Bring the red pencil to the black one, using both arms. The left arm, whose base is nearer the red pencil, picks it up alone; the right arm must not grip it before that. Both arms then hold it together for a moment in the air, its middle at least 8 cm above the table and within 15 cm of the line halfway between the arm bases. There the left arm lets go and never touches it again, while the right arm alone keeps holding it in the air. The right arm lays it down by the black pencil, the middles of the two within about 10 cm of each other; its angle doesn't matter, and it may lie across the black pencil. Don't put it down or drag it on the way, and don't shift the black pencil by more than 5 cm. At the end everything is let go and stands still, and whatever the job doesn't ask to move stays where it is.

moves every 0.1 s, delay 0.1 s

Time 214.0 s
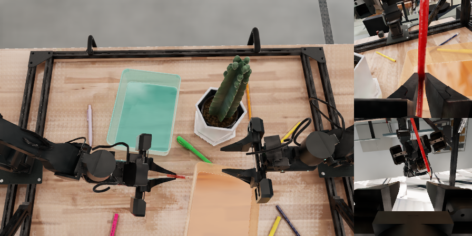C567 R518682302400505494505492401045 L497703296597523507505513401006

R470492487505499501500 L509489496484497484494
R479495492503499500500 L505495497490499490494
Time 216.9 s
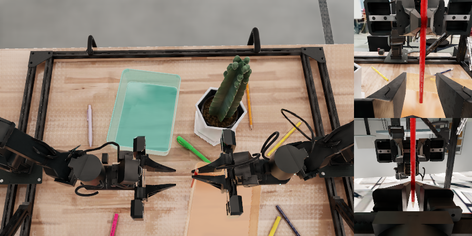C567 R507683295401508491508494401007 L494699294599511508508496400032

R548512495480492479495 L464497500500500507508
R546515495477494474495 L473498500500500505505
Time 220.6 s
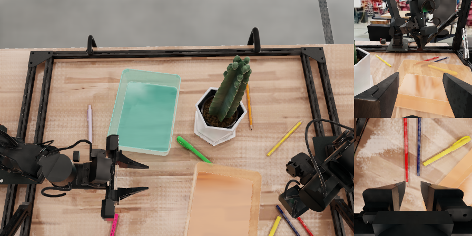C567 R579728289482596479417474451026 L480697294598519508509496400044

R500497500
hold
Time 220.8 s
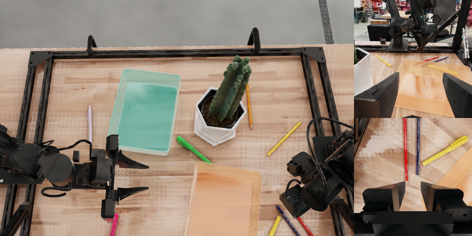C567 R579727289482596479417474451026 L480697294598519508509496400044

hold
hold
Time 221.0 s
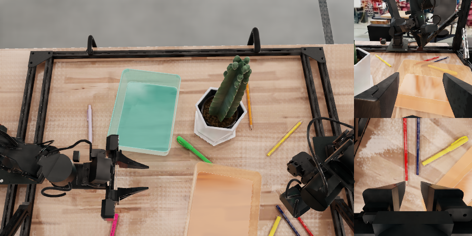C567 R579727289482596479417474451026 L480697294598519508509496400044

hold
hold
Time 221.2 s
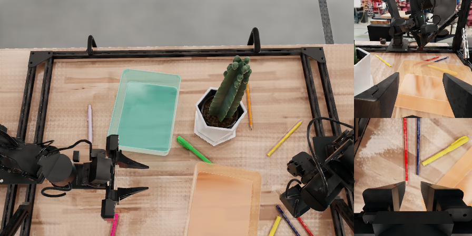C567 R579727289482596479417474451026 L480697294598519508509496400044

hold
hold
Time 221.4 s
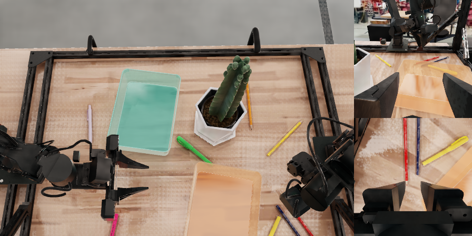C567 R579727289482596479417474451026 L480697294598519508509496400044

hold
hold
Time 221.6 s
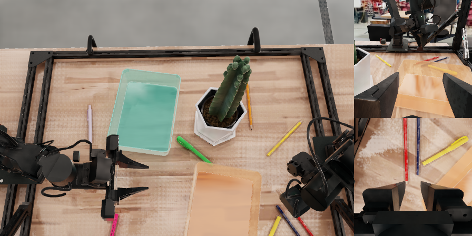C567 R579727289482596479417474451026 L480697294598519508509496400044

hold
hold
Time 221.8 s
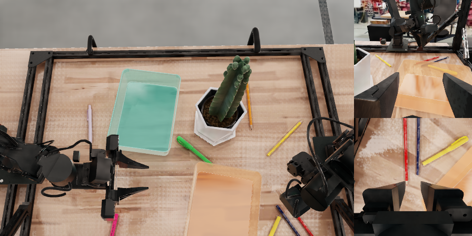C567 R579727289482596479417474451026 L480697294598519508509496400044

hold
hold
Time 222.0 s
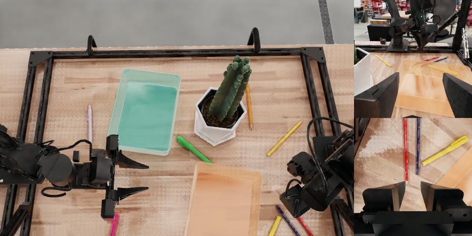C567 R579727289482596479417474451026 L480697294598519508509496400044

done
